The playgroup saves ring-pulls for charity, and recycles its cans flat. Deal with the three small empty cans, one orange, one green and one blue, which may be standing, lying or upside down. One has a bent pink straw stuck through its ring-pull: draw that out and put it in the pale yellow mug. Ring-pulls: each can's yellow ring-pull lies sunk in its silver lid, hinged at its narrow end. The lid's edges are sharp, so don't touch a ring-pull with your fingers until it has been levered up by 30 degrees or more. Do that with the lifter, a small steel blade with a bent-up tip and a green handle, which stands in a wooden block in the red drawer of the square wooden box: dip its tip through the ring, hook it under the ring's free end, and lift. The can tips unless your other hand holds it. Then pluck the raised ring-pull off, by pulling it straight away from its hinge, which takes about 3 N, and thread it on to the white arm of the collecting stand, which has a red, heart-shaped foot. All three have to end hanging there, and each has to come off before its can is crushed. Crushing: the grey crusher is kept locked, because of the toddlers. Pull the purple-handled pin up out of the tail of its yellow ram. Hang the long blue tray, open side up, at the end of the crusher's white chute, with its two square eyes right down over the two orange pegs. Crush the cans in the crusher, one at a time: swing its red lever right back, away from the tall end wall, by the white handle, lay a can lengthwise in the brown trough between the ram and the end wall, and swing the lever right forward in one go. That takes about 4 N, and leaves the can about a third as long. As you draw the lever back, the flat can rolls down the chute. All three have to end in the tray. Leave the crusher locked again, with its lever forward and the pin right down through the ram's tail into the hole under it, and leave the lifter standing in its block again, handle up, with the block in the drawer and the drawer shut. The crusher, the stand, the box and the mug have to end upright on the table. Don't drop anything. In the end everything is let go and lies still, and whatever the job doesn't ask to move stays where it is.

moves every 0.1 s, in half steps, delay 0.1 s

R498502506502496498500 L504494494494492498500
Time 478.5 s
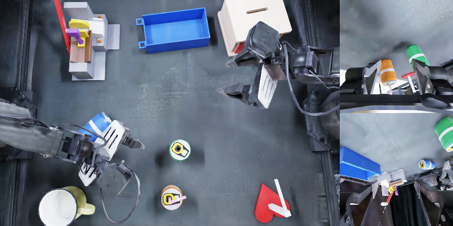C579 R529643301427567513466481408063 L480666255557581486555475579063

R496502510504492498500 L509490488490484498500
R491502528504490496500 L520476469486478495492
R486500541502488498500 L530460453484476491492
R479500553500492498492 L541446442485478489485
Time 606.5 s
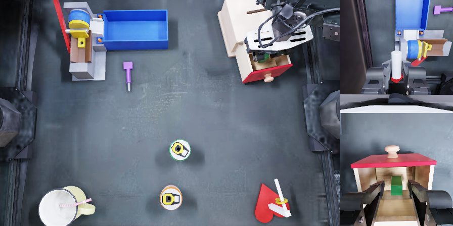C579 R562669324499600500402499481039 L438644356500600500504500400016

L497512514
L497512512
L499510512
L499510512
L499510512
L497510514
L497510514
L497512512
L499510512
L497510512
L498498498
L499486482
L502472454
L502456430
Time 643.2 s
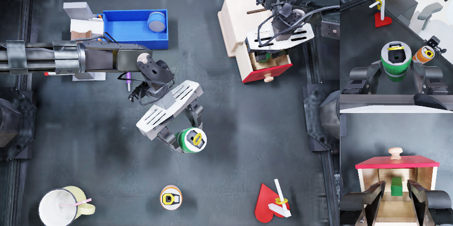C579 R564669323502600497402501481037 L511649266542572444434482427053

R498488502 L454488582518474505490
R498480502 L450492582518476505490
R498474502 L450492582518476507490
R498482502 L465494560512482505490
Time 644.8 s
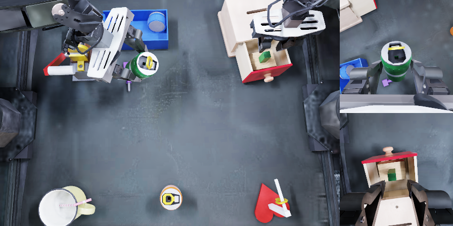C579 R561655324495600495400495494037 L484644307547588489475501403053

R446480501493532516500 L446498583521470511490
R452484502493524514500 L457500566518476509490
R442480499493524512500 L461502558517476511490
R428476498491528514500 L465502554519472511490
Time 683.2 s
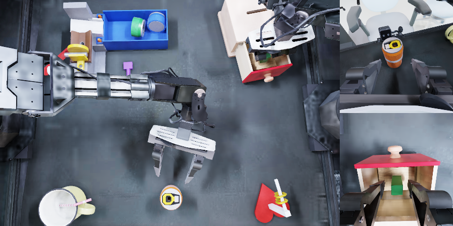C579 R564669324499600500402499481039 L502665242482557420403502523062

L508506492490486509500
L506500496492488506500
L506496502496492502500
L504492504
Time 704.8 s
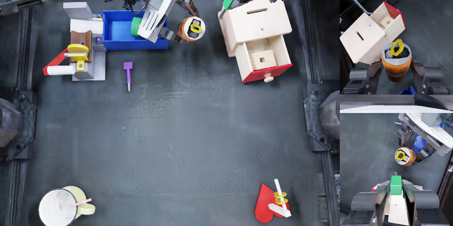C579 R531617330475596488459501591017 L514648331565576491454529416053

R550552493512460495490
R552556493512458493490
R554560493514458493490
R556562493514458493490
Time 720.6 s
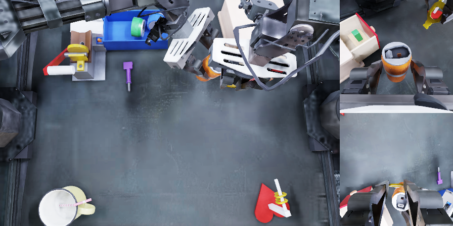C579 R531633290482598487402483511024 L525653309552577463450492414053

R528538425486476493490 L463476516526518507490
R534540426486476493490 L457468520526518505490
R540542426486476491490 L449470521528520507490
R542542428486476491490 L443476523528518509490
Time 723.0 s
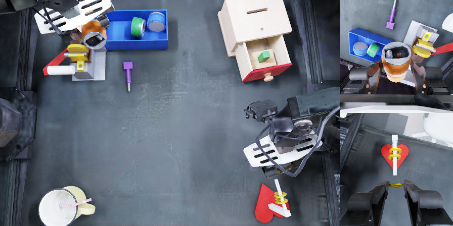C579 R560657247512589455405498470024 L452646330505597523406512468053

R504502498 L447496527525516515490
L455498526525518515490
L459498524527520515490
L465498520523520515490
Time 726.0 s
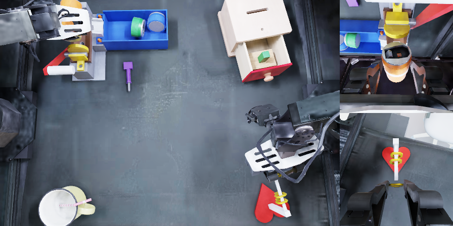C579 R561657245513589456405499470024 L439649336497584553400501494053

R512504467 L498516502498496504490
R510506468 L498520502498496504490
R505504480 L498528500
R502502492 L498532500
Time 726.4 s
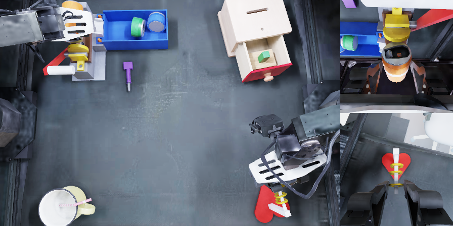C579 R563658239513589456405499470024 L439653337495585552400498492053

L498534500500500498490
L500530502
L498526502
L498518500500502498490
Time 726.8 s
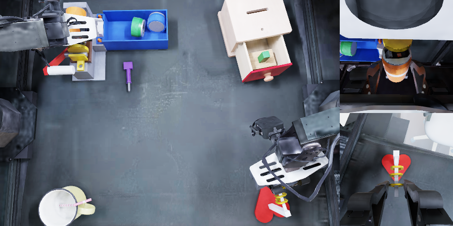C579 R563658239513589456405499470024 L439659336496585552400499493053

L498514500
L498514502
L496516502
L496518502502500498490
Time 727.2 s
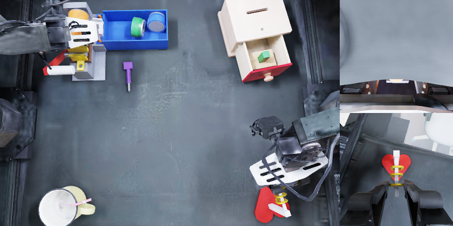C579 R563658239513589456405499470024 L440661336497585553400500494053

L496514502
L496508502
L496502502
L496502500
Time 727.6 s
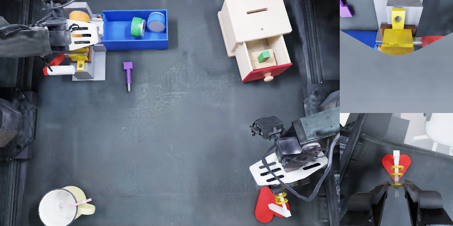C579 R563658239513589456405499470024 L440663336498584554400501494053

L496502500
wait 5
R498500500498500500517 L498500500498498500514
R500500500498500500517 L500500500498498500511
R500500500500500500514 L500498502500500500508
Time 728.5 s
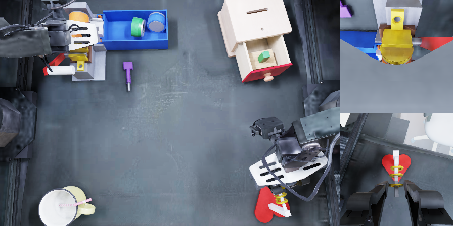C579 R563658238513588455405499470038 L439663336498585553400501493061

L500496504
hold
hold
hold
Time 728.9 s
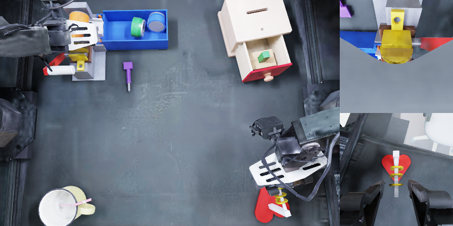C579 R563658239513588455405499470039 L439663336498585553400501493062

R500488506 L502484494
R495476512 L501472484
R491466526504500502500 L505452472
R484458535506502506500 L510440462
R483480555518504509500 L512432465498508500500
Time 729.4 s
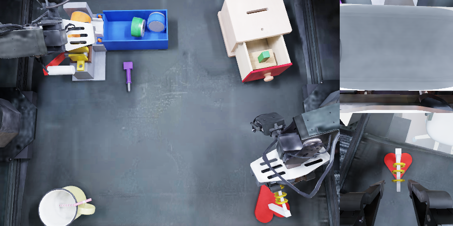C579 R563655242514589457405500469039 L438658333496585553400500493062

R482504571528504509500 L511430471496514500500
R485508551522504507500 L511450481498512500500
R493512556524504507500 L511456487496518500500
R499518566528506507500 L511454487492526504500
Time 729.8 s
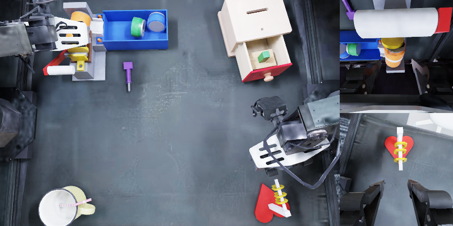C579 R562656252510595470404501471039 L438649329498586551400497501062

R501522568526506507500 L511452489492526504500
R504522572526508505500 L509456488492524502500
R510524579528508505500 L507458488492524504500
R512522579528508505500 L507460488494524504500
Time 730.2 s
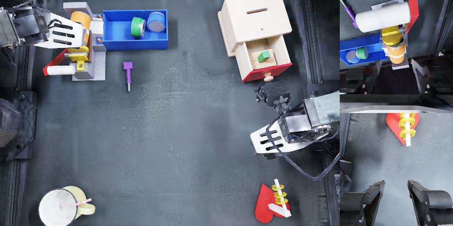C579 R562660263506598483403502474039 L439643327502588547402493517062

R516522579530506506500 L507464484492526504500
R516520581530506506500 L507466482492526504500
R516518581530506506500 L507468482492526502500
R518516583530506507500 L507472480492526502496
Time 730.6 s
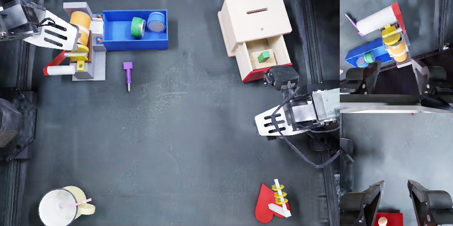C579 R565663276503600500403503478039 L439638324505591541407489534062

R520514585532506508500 L507474478492528504500
R518512577530504506500 L505478480492526504500
R512506579532502508500 L505480476490528503500
R508502584536500510500 L507480472490532505500
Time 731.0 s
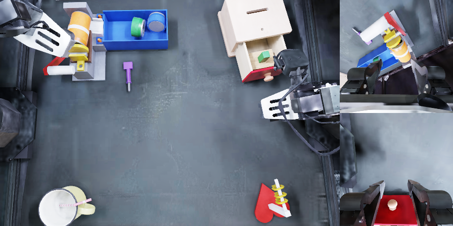C579 R568666292499598520402503481039 L439635320507594534416487553059

R507500566528500507500 L507484478492524504500
R497492560526496509500 L507484474492526504494
R489486560527494511500 L510486466490534505494
R490490544522496509500 L510488460488540507494
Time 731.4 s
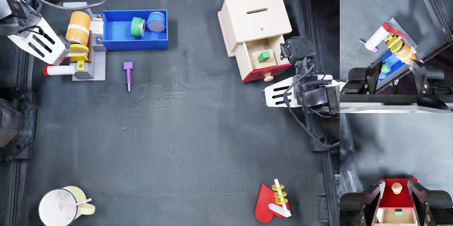C579 R568665301493594534402500480039 L438634317508596528426487566055

R493494522512498505500 L510492458486542507500
R498498510 L510494458486542507500
R500500506 L510498460486542507500
R500500504 L510500462486542507495
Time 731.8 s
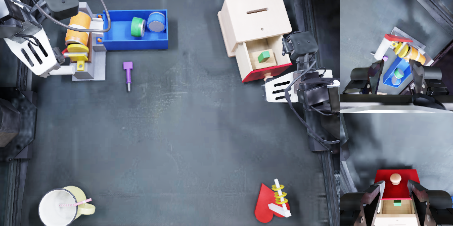C579 R567664305490591540402499479039 L438633310507598517449489585051

L512502467486544509495
L511502471486542509500
L511502473486542509500
L509502478486540509500
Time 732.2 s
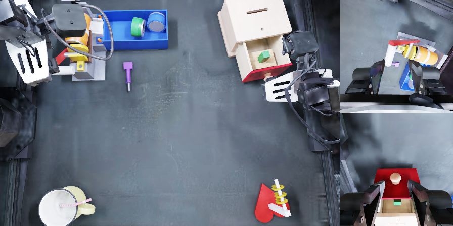C579 R567664305490591541402499479039 L438634306504600509471493595047

L511500481488540509500
L509502486490528505500
L510504491492518502500
L510518493496510500500
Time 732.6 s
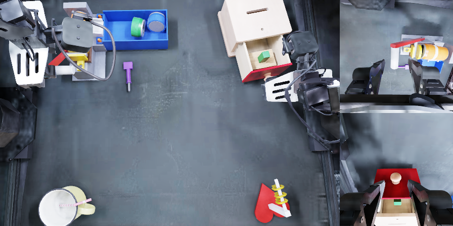C579 R567664306490591541402499479039 L438635304499600502492498600047

L508528494
L506534494
L506532494
L504528494
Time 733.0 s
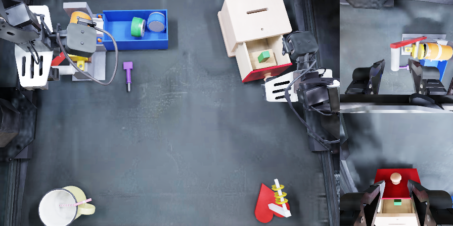C579 R567664306490591541402499479039 L438639304499600502494498600047

L504526494
L504524494
L504522494
L502524492
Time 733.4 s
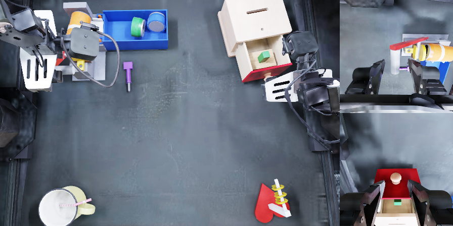C579 R567664306490591541402499479039 L439642304500600502494498600047

L502518494
L502512494
L504508494
L504506494
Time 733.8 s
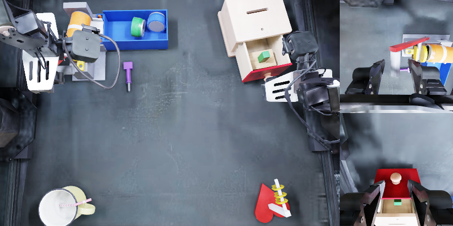C579 R567664306490591541402499479039 L439644304500600502494498600047

L504506494
L504506494
L502506494
L502502494
L502500496
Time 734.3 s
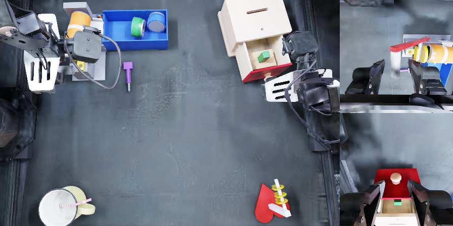C579 R567664306490591541402499479039 L439645304499600501494499600047

hold
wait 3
R500514506 L500482500
R497526512 L500464500
R497540518 L503440510
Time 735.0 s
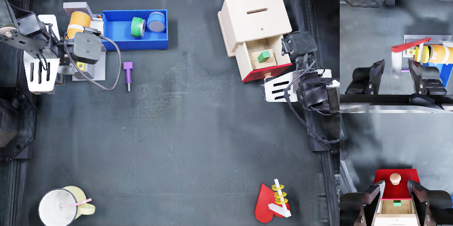C579 R567665306490591541402499478039 L438644303498600500494500600047

R499546522 L503424518
R499544520 L502446544500498498487
R499540518 L498476572500496498487
R501530514 L498492570502496498492
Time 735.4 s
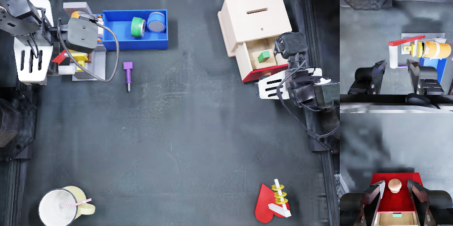C579 R566672309490591541402498479039 L439636307498600500496500600038

R502518508 L499512568502496498476
R504508504 L503528568502498496477
R504504500 L500538576502496498487
R504504500 L497526558
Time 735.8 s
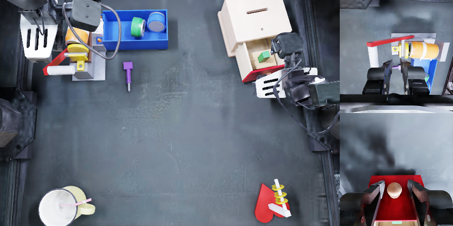C579 R566675310489591541402498478039 L439639318498600500496500600012

R504504500 L495530554502498498494
R504502500 L497532554502498498494
R504502500 L495534556
L494526542
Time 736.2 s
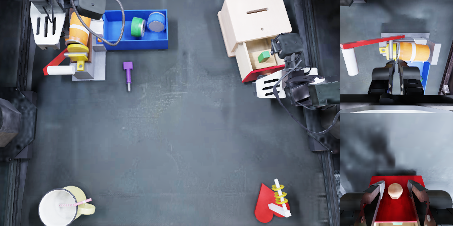C579 R566675310490591541402499479039 L439647328499600500495500600002

L494520532
L495518526
L495516518
L495516512
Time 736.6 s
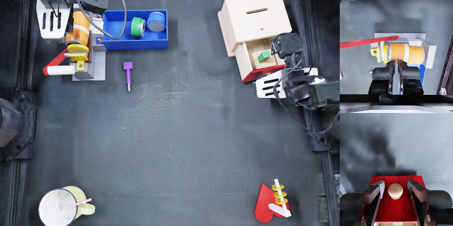C579 R566676310490591541402499479039 L439650332499600500495500600002

L494516508
L494516506
L494514506
L494514506
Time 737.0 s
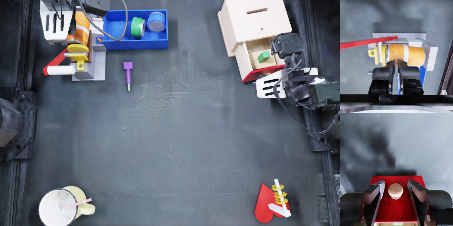C579 R566676310490591541402499479039 L439653332499600500495500600002

L494514506
L494512506
L490510503
L490508503
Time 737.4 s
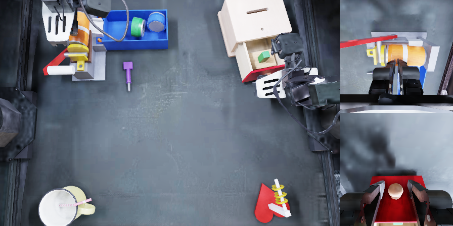C579 R566676310490591541402499479039 L440654332500600501495499600001

L490508503500500502505
L490508503500500502505
L490506503
L490508503
L490506503
L490508503
R500500500500502500460 L490494501
R500500500500502500460 L490482501
R500500500500500498475 L491458486498498502507
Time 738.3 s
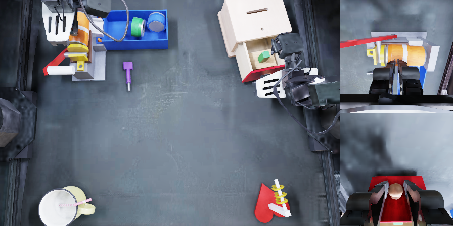C579 R566676310490591541402499479024 L440654332500600500495500600001

R500500500500500500478 L495434474500498500507
R500500500500500500478 L502422460504500496535
R498500500500500500478 L505424446504500496533
L505428442504500496520
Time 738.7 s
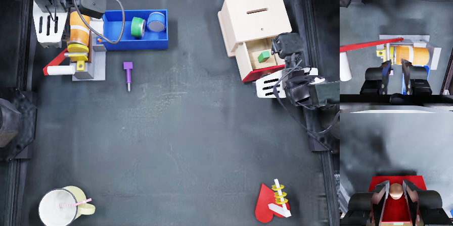C579 R566676310490591541402499479022 L438647327497600498495502600026

L503434440504500496512
L503438436504500496509
L505442434504498496505
R495500512 L503456432504500496500
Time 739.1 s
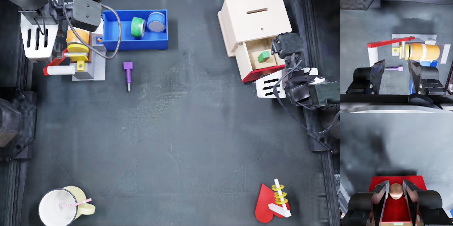C579 R566676310490591541402499479022 L439637313497600499495501600045

R493500526 L502472428
R490498544 L501492450
R489498554 L497508472
R487498559 L494526492
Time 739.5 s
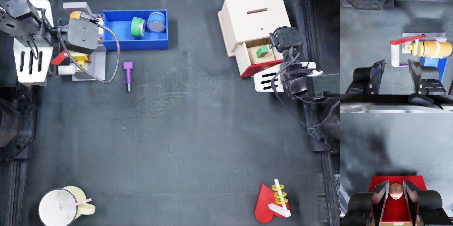C579 R565676317490591541402499480022 L439635303498600500496500600045

R487500557 L496538500
R492500540 L498528502
R492500534 L498524502
R492500532 L498526502
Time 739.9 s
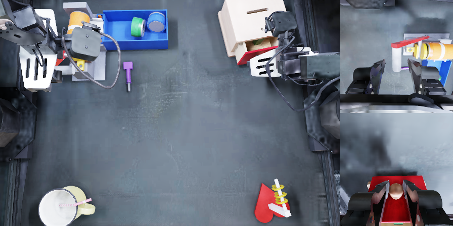C579 R563675325490591541402499480022 L439641303498600500496500600045

R494500534 L498528502
R495500526 L498522502
R495500520 L498512502
R497500518 L498504502
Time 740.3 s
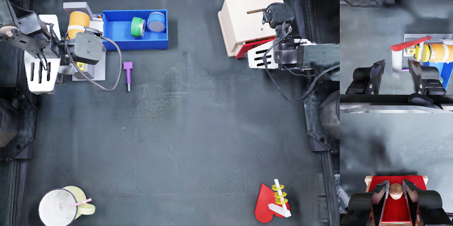C579 R562675329490591541402499480022 L439645303499600500496500600045

R499500518
R497500518
R497500516
R497500514
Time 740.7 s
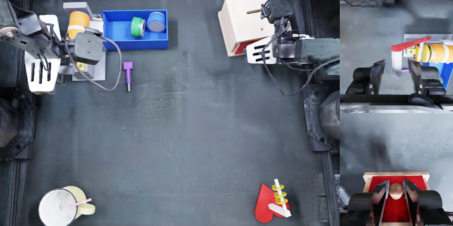C579 R562675332490591541402499480022 L439645303499600500495500600045

R498500508
R500500508
R500498506
R500500504
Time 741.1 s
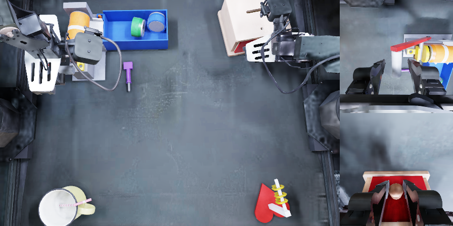C579 R561675333490591541402499480022 L439645303499600500495499600045

R500500506
R500500504
R500498504
R500500506
R500500504
R500498506
R500498504502500500518 L500500500500500498460
R500500506502500500518 L500500500500500498460
R500498504500500500515 L502500500500500498468
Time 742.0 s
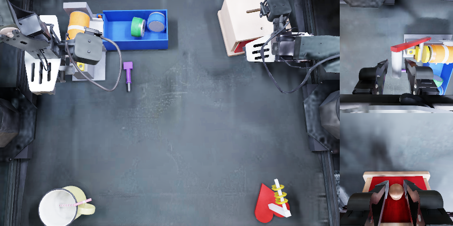C579 R562676333491591541402500480037 L439645303499600501495499600016

R498496504 L502498500500500498485
R498496502 L502498500500500498485
R496496502 L502498500500500498486
R496496502
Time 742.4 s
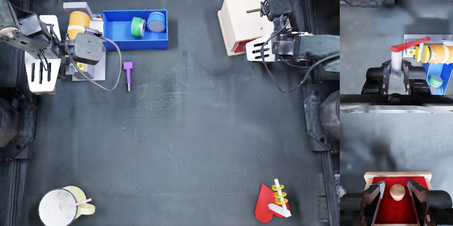C579 R562676333491591541402500480039 L439645303499600501495499600015

R498482496 L501488516
R501470490 L500478532
R501462482502494502500 L501464556
R497458476502488502500 L498458572
R499472480500490500500 L499470558
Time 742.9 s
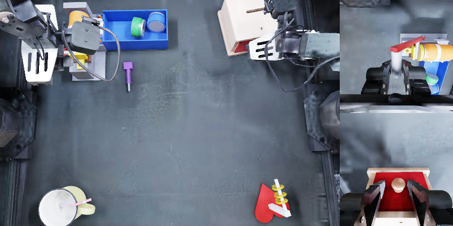C579 R562671332490591541402499479039 L439641309500600500496500600016

R499478480498482500500 L499474562
R497478480500470500500 L498474576
R497482484500476502500 L499478566
R501480476498474500500 L500484572502498502490
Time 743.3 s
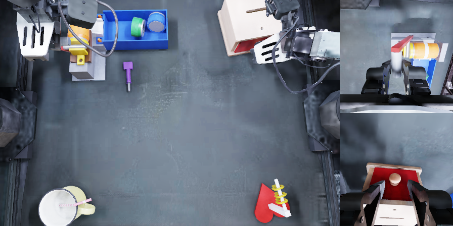C579 R562666329485590540406499466039 L438637318500600499496501600016

R504472466498468500500 L498488580
R506476470498476500500 L499492568
R504470464498474500500 L498500570
R502460454498468498500 L498504578
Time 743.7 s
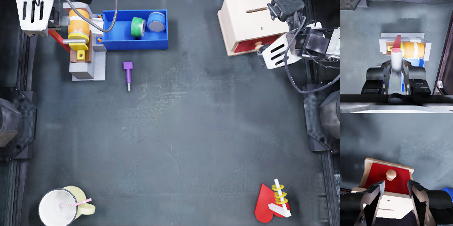C579 R562660326478590537413499450039 L438635329499600500496500600016

R500466460498472498500 L497506568
R496458456498472500500 L497512566
R492446452500470502500 L496518572
R492450454500472502500 L499518564
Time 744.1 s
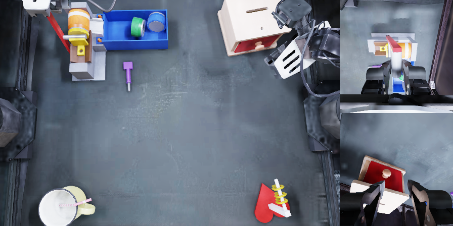C579 R563652318472591532425500434039 L437637342499600500496500600016

R492448452498472500500 L497526562
R495442450498468500500 L497532564
R494444452498470500500 L497532560
R495444450498470502500 L497532554
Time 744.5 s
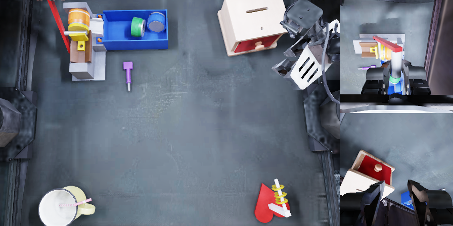C579 R563643311467591527437500423039 L437641351499600501495499600016

R495440446498468500500 L498534548
R494446452498470500500 L498532542
R493444450498468500500 L499520526
R495442450500466500500 L499514520
